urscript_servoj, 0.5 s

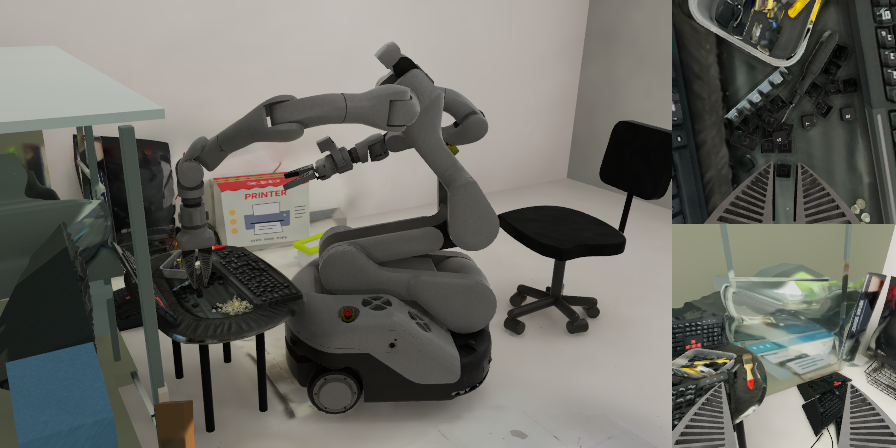R joints -128 4 9 -163 4 -16 7, 336 -263 213, 93 0 -36, 1 -100 2, 119. L joints -45 23 126 -65 -53 45 -49, 579 193 44, -1 -1 -100, -95 -30 1, 20. Base. Camera 249 1891 837, -4 -94 -34, -100 4 0
servoj([-2.2393, 0.0622, 0.1561, -2.8487, 0.0778, -0.2755, 0.1160]) # right
rq_move(3) # right
servoj([-0.7856, 0.4041, 2.1970, -1.1380, -0.9187, 0.7769, -0.8478]) # left
rq_move(211) # left
set_base([0.000, 0.000, 0.0000])

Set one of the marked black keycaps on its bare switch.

servoj([-0.7195, 0.2584, 2.1073, -0.9158, -1.0186, 0.9676, -0.8113]) # left
rq_move(208) # left
set_base([0.000, 0.000, 0.0002])
